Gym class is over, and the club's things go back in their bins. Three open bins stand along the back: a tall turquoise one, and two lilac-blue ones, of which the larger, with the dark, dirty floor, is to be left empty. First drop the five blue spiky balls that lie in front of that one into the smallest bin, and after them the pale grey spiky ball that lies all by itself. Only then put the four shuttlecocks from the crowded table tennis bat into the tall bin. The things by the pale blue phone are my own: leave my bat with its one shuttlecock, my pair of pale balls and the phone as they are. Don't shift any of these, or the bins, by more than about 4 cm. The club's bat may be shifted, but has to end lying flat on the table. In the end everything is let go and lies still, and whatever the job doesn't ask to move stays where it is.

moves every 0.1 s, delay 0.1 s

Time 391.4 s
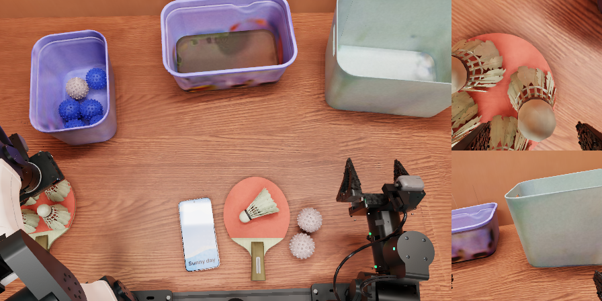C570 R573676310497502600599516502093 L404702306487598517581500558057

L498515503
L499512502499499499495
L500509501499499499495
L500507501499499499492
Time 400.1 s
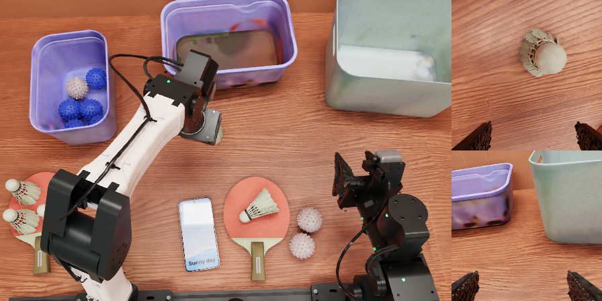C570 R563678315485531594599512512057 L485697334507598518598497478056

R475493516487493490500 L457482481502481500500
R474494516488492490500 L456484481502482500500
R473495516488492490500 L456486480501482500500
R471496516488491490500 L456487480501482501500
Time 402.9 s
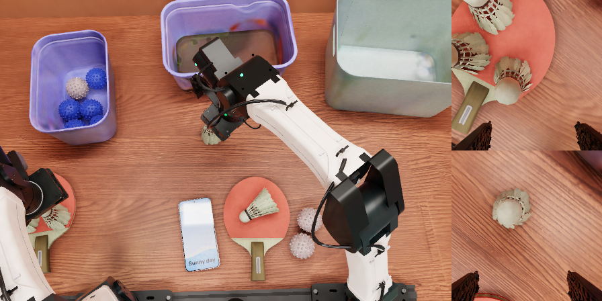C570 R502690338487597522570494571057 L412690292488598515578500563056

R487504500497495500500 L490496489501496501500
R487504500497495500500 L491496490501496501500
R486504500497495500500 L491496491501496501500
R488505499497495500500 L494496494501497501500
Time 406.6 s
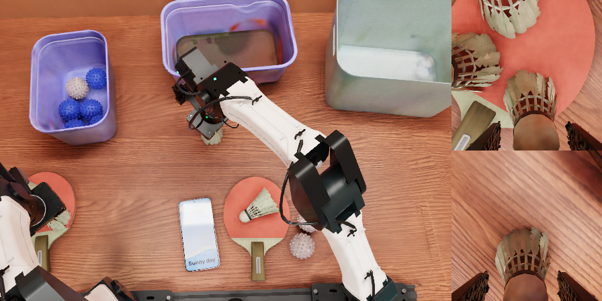C570 R492707344485597518565496576042 L407706290486598516574500567041

R502502499499501499492 L500502499499500500492
R501499501500500500492 L500501500499500500492
R501499501500500500492 L500500500500500500492
R501499501500500500492 L500500501500500500492
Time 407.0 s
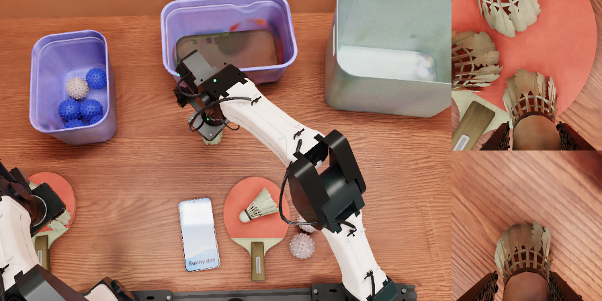C570 R493709343486598516565496576032 L407706290487598515574500567031

R501499501500500500492 L500500501500500500492
R500499500500500500492 L500500501500500500492
R499499501500500500492 L500500500500500500495
R499498501500500500495 L500500500500500500495
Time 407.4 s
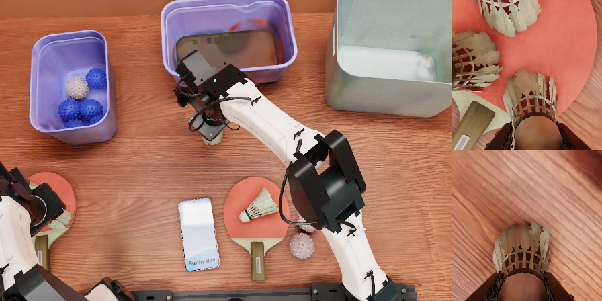C570 R493709343487598517565496576025 L407706290487598515574500567027

R499498501500500501495 L500500500500500500506
R499498501500500501506
R499499501
R498499501
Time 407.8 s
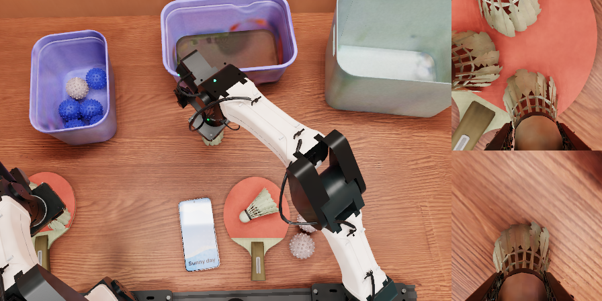C570 R493709343487598516565496576025 L407706290487598515574500567027

R498499501
R498498501
hold
hold
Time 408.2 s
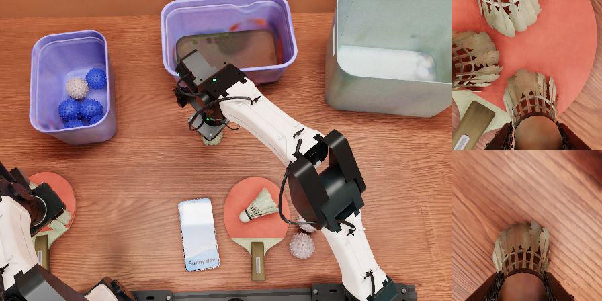C570 R493708343487598516565496576025 L407706290487598515574500567027

hold
hold
R507486501502503499500 L502493501500502500500
R512472502504505498500 L504487502500504501500
R511470504505505499500 L502486503500504501500
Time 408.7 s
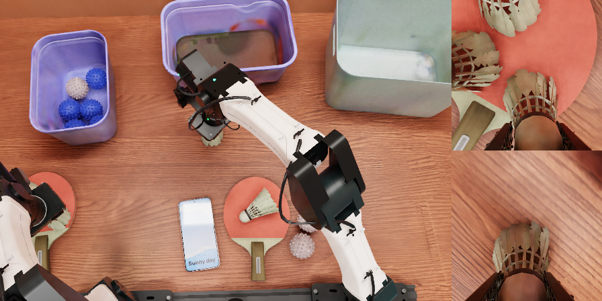C570 R493708342488598514565497576025 L407706290487598515574500567027

R514459509508507500500 L502479506501505502500
R521449511510508500500 L501474509502506503500
R527439514511510500500 L502470510502507504500
R522445515512508501500 L500475509503505505500
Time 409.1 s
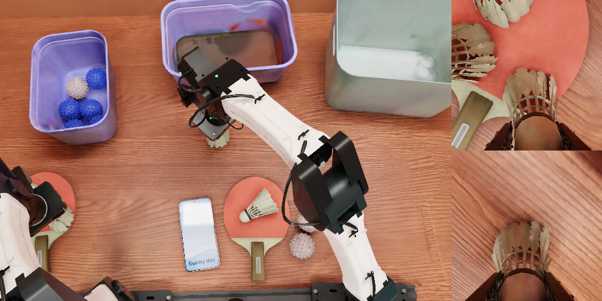C570 R497703341492599514568495573025 L409703290489599513577500564027

R530442518513510500500 L505468512503508505500
R540440516512511498500 L511460513502511504500
R545439518513512498500 L514458518503512505500
R543439519514512499500 L515463519504512505500
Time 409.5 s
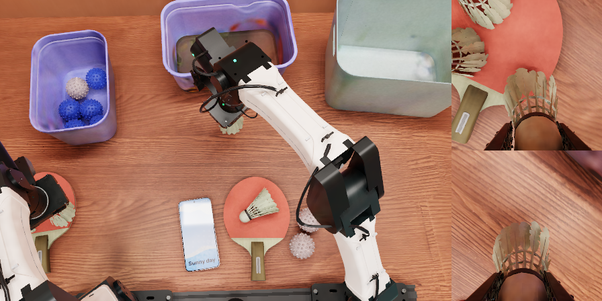C570 R505691345495598520573490567025 L413696292490599513582501558027

R540443516514511499500 L517469517503511504500
R529457510511508499500 L512476512502507503500
R530459510510508499500 L511479512503506503500
R534457509510508498500 L513482512503506503500
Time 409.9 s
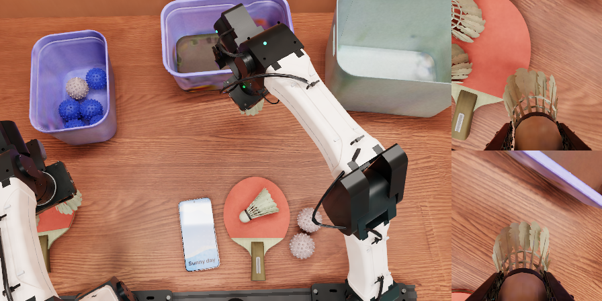C570 R515680349498596528579484560025 L419689297490598515588502547027

R539452512512509498500 L517482514503506502500
R533457510511508499500 L512484511503504502500
R533456508512507499500 L512486511503503502500
R535455507511507498500 L514488512502504501500
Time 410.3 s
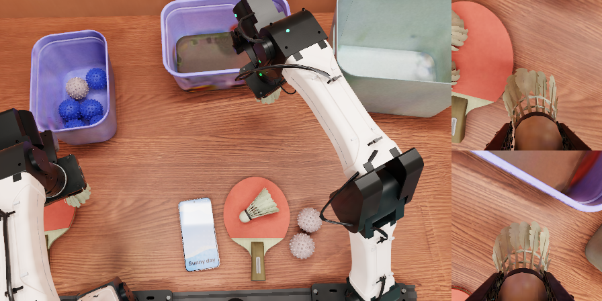C570 R523672353501595532583481553025 L424687300490598516592503540027

R541453508512508498500 L518488514502505501500
R534458508511507498500 L513490511502503501500
R535460507511507498500 L515492511501503500500
R537459506511507497500 L517492513501504500500
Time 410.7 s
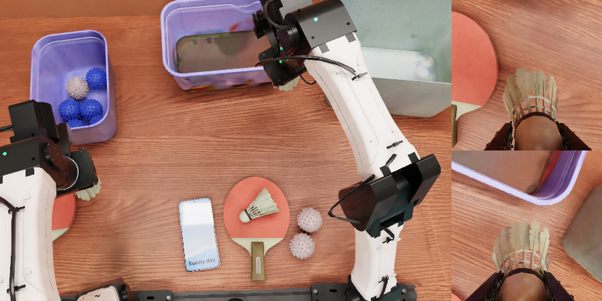C570 R531665355504593537586478546025 L429686303491598518594502534027

R539460506511507497500 L519493515501505500500
R543459507511508497500 L523493517502506500500
R544460507511508497500 L527494519502506500500
R546463508511509496500 L530495521502507500500
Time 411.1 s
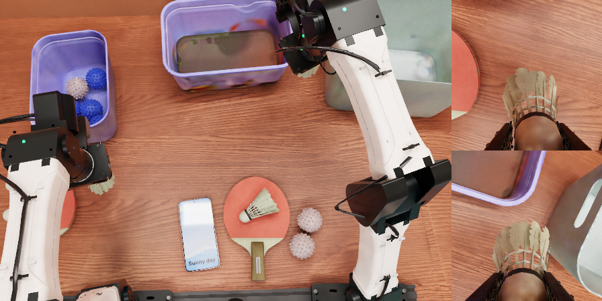C570 R542657359508590543589475537025 L437686307494598517597502525027

R548469508509509496500 L531495523502507500500
R549477508507509496500 L531496525503507500500
R549484511506509496500 L531496526504507500500
R546497512503510497500 L531496525504507500500
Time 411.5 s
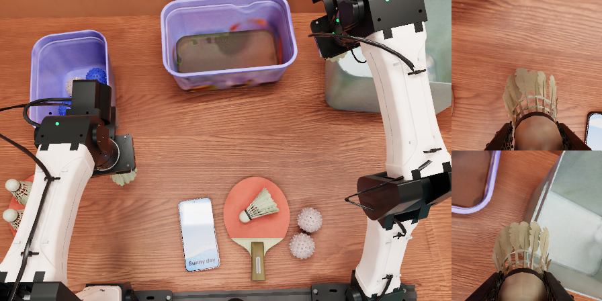C570 R555650363512587548592472527025 L448688313496599516599501514027

R543505514501510498500 L531496525503507500500
R538517516498510500500 L531497525503507500500
R534525516496509502500 L531498525504507500500
R528530515496508504500 L532498524504507499500
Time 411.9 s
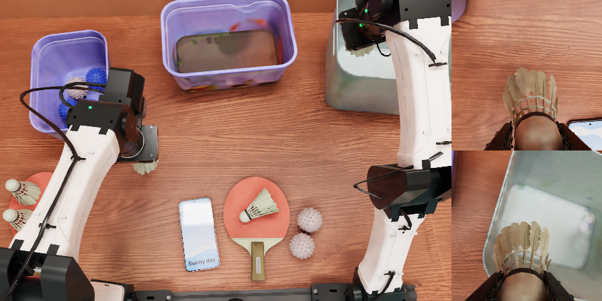C570 R568653367518587546595472517025 L458690320498599517600501503027

R523531514496508505500 L532498524503508499500
R519535511494508507500 L533499525503508499500
R517543510492508508500 L534499525503508499500
R515545511493508509500 L534500524504509499500
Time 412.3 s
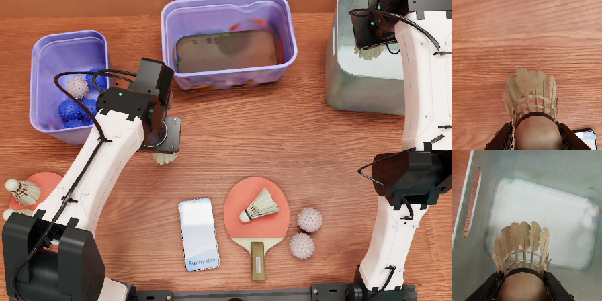C570 R576663372517590540597477511025 L469692326500599517600501493027

R513543510494508509500 L535500524504509499500
R511544507493507509500 L534502523503510499500
R510547506492507509500 L535503524503511499500
R509550504492507509500 L534505523503511499500
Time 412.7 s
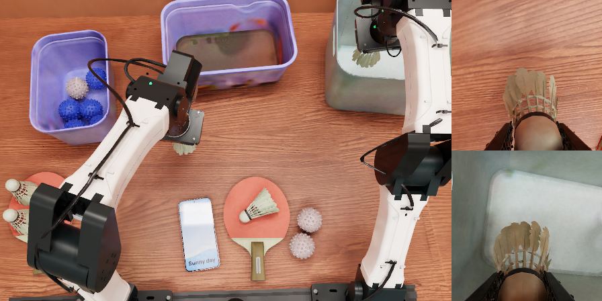C570 R580675376511593534599486505025 L479695333502598518599501484027

R508550504492507509500 L534507522504512498500
R506547501493506508500 L530510519503513498500
R505541500494505506500 L525511515502512499500
R504535498494505505500 L521509513501511499500
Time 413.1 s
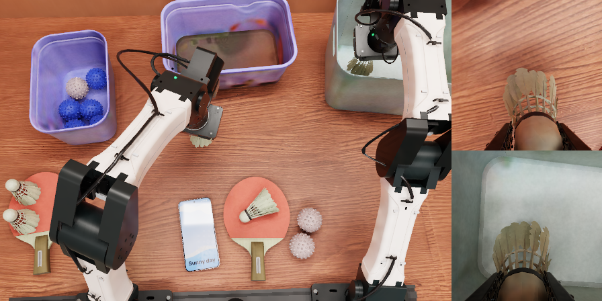C570 R582687378506596528600493501025 L487700338504598520597501475027

R504524497496504504500 L517503509501509498500
R504522497497504503500 L514502508502508498500
R505521496497503503500 L513502508502507498500
R504519496496503502500 L512504506501507498500
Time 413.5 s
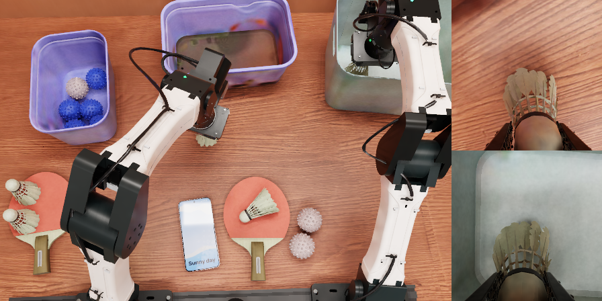C570 R582695379503597525600498498025 L491704341505598519594502467027

R504518496497503502500 L511505505501506498500
R504518496497503502500 L511503505501506498500
R505517496497503502500 L511503503500506498500
R505517496497503502500 L510505502500506498500
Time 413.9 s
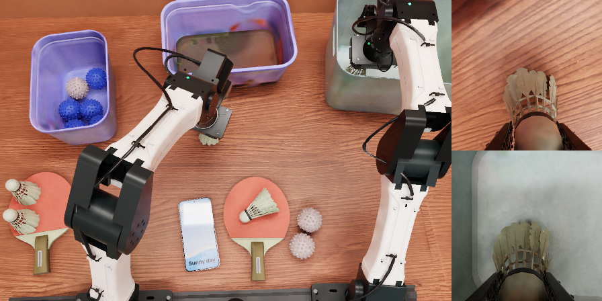C570 R582699379501597524600499498025 L492706342506598520593502464027

R505518496497503501500 L510505503500505498500
R504517495496503501500 L509502502500504498500
R504514495496502501500 L508501500500504499500
R504511495497502501500 L508499501500503498500
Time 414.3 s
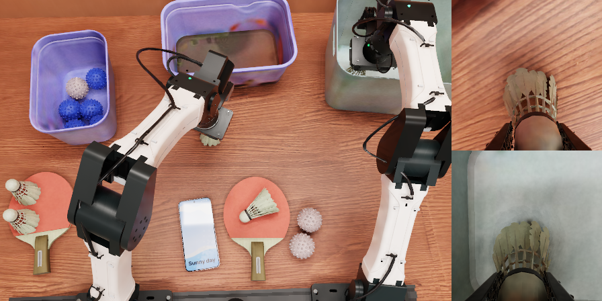C570 R582701379501597524600500497025 L492709342506598519592502461027

R504508496 L508498501500503498500
R504505496498502500532 L507498501500503498530
R504505496498502500532 L507498501500502498530
R504505496498502500517 L506498501501502499515
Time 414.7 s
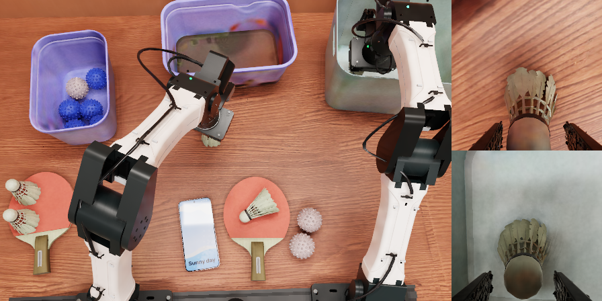C570 R583702379500597522600501496047 L493709342507598519592501460048

R503505496 L505497502
R501505497 L503497503
R500503498 L501498503
hold
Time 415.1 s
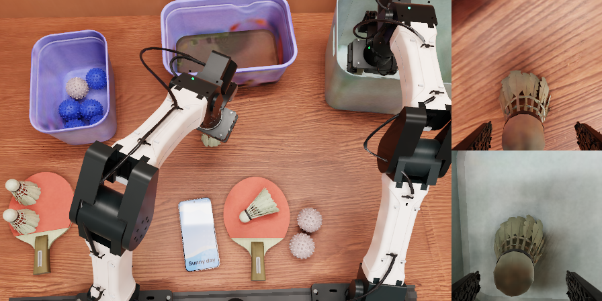C570 R583703378500598521600501495055 L494708342508598519591501459055

hold
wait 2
R498485498501497501500 L494486497499495499500
R496470497503495502500 L489471494499489498500
R494455499506493503500 L481465492500486497500
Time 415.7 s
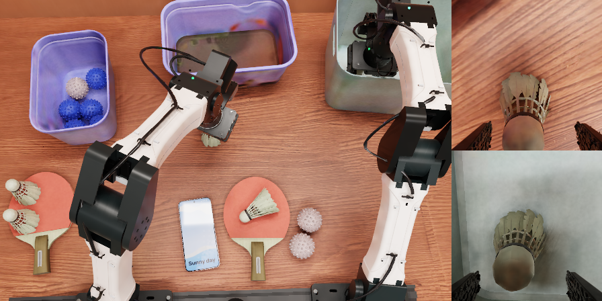C570 R583703376500598518600501495055 L494708342508598518591500459055

R493440504511492504500 L476460492502484496500
R492433504513491504500 L470460492503483496500
R490430500514489504500 L467470490501483498500
R487425498516488504500 L467481486499485499500
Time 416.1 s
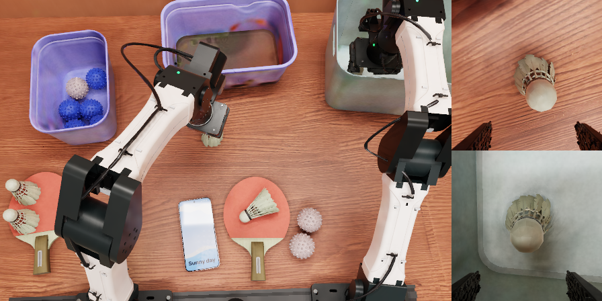C570 R582697374496599516600505499055 L490699340508598519595499468055

R485423495517488504500 L467489483498486500500
R480425493517487503500 L466491482498486500500
R474429490516487502500 L465489483498486500500
R472435488514487501500 L465489483498487500500
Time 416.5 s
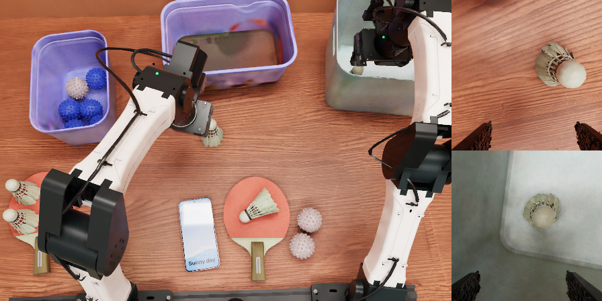C570 R579682370490597523599508508055 L481695337506598520598497481055

R465444486512486501500 L461491482499486500500
R460450486512485500500 L458492479499485500500
R457457485510485499500 L455492477498484500500
R457464483508485499500 L454492477498484500500
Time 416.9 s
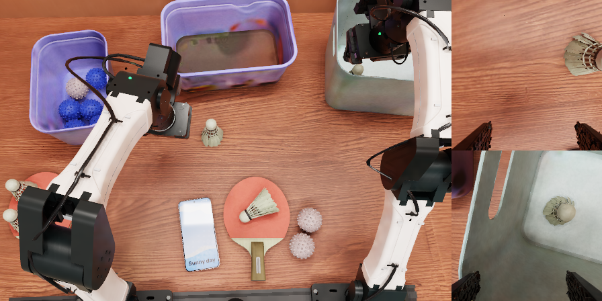C570 R570671367487595527598508519055 L470693334504598519600497493055

R457474483506486498500 L455494477498484501500
R459480481504487497500 L456496476498485501500
R460483482504488496500 L456497476498485501500
R462484483504488496500 L455497475499485501500
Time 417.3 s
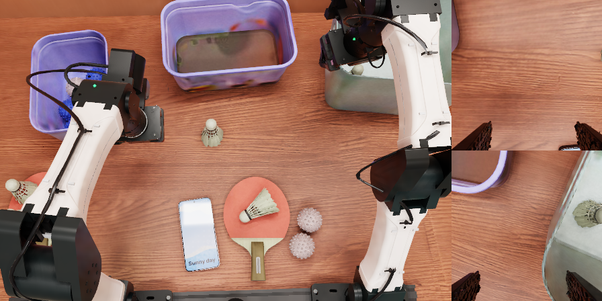C570 R556670362485596525595507532055 L457691330501598519600497507055

R463486484504489496500 L456497475499485501500
R464488485504489496500 L457497474498486501500
R465490485505489496500 L457498475498487501500
R466491486505490497500 L458499474498487501500
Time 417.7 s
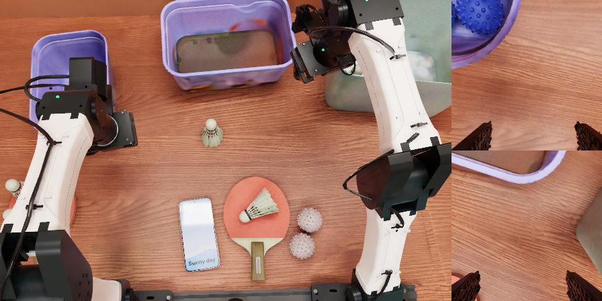C570 R544672357485597520591505541055 L445690326499598519598497521055

R466492486505490498500 L459499474498487501500
R466492486505490498500 L460498473499488501500
R466493486505491498500 L460499473499488501500
R466494486506491499500 L461499473498488501500
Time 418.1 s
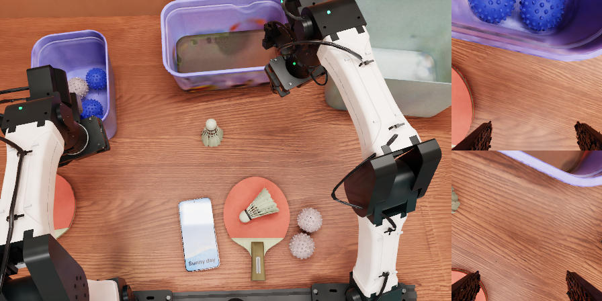C570 R531677352487598515585503553055 L429690320495598518593498537055

R466496487506491499500 L462499473498488501500
R467496486505492499500 L462499473499488501500
R467495487506492500500 L463499473499489501500
R466498488505492500500 L463499473499489501500
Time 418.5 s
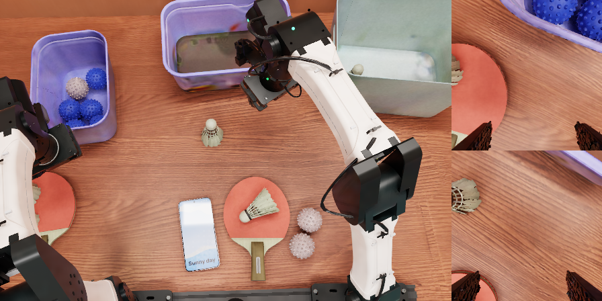C570 R520683348488598514579501561055 L416690315492598517587499550055

R467500487505492500500 L464499474499489501500
R466502488505492500500 L464498476499488501500
R478500491504494500500 L476498483499492501500
R480500493503495500500 L477498486500493501500
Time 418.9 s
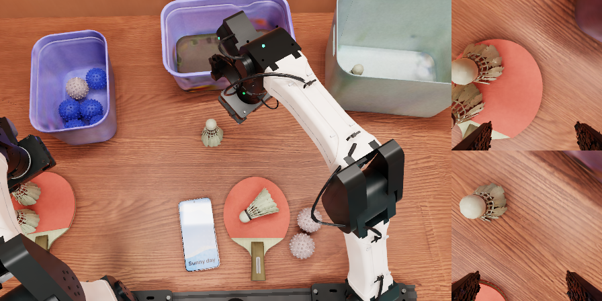C570 R511686344487598514574500567056 L405690309489598516580500559055

R480502495503495500500 L477498487500493501500
R479504495503495499500 L474498486500492501500
R483504495502496499500 L482497491500494501500
R485504496502497499500 L484497492500495501500
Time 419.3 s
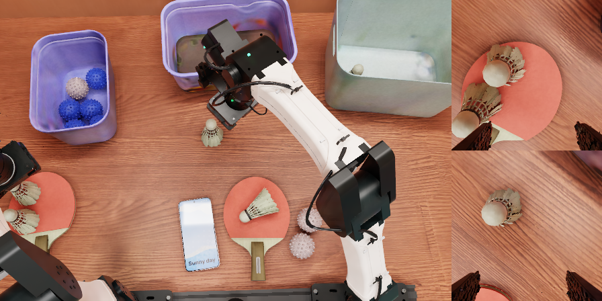C570 R504688341487598515570499572056 L397690305488598514575500566055

R487502499503497500500 L485497492501496501500
R487502498503497500500 L484498491500495501500
R487503497502497500500 L486498492500496501500
R488504497502497499500 L487498494501496501500
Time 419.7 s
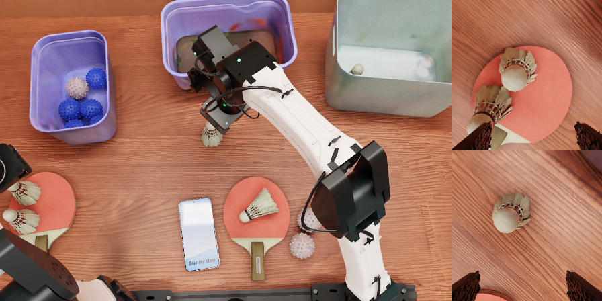C570 R501689340487598515568498573056 L394690303487598514573500568055

R489504498502497500500 L487497493501496501500
R489503498502497500500 L488497493501496501500
R490502497502498500500 L489497494501496501500
R491501498 L492498495501497501500
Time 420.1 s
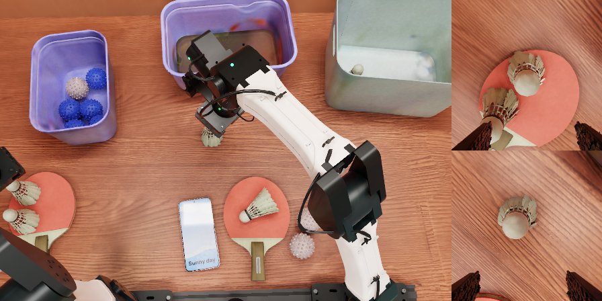C570 R499691339486598515567498575056 L391690302486598514571500570055

R493499499 L494498496
R495498500 L495498496
R496498501 L496498496
R496498501 L496498496
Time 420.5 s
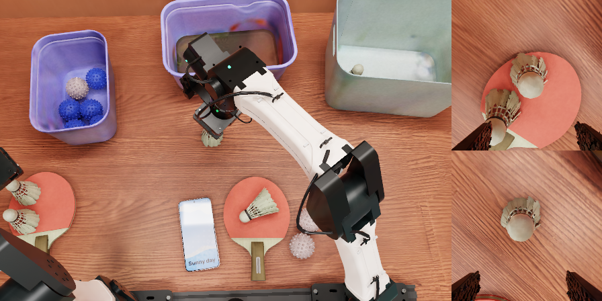C570 R498692339486598515566498575056 L390690302485598514570500571055

R496498500 L497498497
R496498500 L498498499
R497498500 L499498500
L499498500
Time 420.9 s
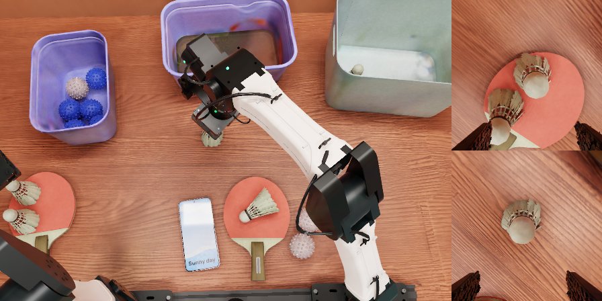C570 R497692339486598516566497575056 L389690301485598514569500572055

hold
hold
hold
hold
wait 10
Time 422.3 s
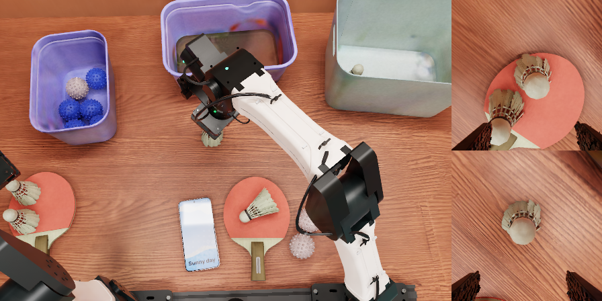C570 R497691339486598516566497575056 L389689301485598514569500572055

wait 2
R496511502 L500511503
R493522504500499500500 L499522506500501500500
R493530503 L501532504
R497534498497499497500 L507540499495501495500
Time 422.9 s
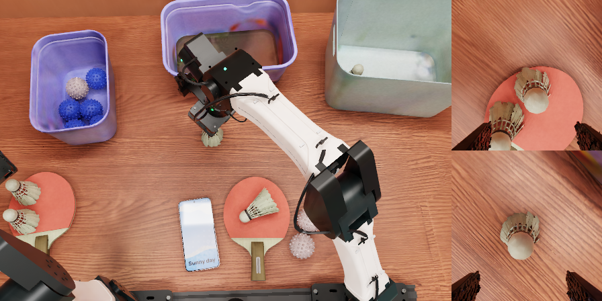C570 R495692341484597519566496575056 L386689304481597518569500572055

R501533495496499496500 L508540498494501494500
R503524494496499497500 L509532497495501495500
R504520494497499497500 L509528497496501495500
R503518495498499498500 L509526497496501496500
